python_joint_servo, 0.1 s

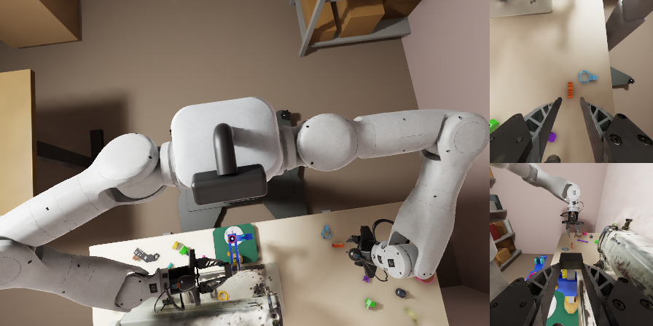R joints -156 27 112 -114 64 -36 32, 284 -56 193, 0 97 -26, 100 1 3, 33. L joints 12 0 12 -109 -10 9 -64, 293 341 79, -1 -22 -98, -100 9 -1, 37. Camera 113 18 1047, -16 2 -99, 14 99 0
right.servo_j([-2.720, 0.473, 1.946, -1.984, 1.122, -0.629, 0.559])
right.gripper.move(0.033)
left.servo_j([0.205, -0.009, 0.205, -1.897, -0.179, 0.155, -1.116])
left.gripper.move(0.037)

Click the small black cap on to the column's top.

right.servo_j([-2.724, 0.478, 1.949, -1.986, 1.122, -0.628, 0.554])
right.gripper.move(0.000)
left.gripper.move(0.038)
